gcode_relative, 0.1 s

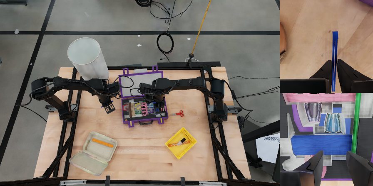R 78 -92 69, 0 -1 -100, 99 12 0, 27. L 76 225 57, 0 -1 -100, -86 -50 0, 5. Camera -299 4 1055, 41 1 -91, 1 -100 -1

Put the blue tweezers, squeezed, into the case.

T1 G91 G1 X-5.4 Y-13.0 Z0.2 A0.0 B0.0 C0.0 S27.9
T2 G91 G1 X0.8 Y-13.7 Z1.1 A0.1 B0.0 C-2.2 S0.0
